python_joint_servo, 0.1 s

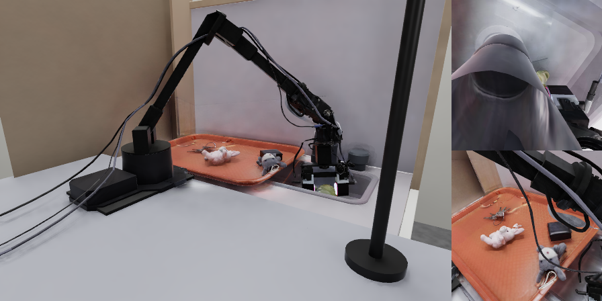R joints -48 34 5 -16 50 -65, 235 -306 -15, -12 -17 -98, 46 -88 9, 40. Camera -368 -502 257, 75 59 -29, 62 -79 -1
arm.servo_j([-0.831, 0.600, 0.079, -0.274, 0.871, -1.131])
arm.gripper.move(0.040)

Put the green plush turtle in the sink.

arm.servo_j([-0.835, 0.629, 0.086, -0.275, 0.863, -1.111])
arm.gripper.move(0.034)
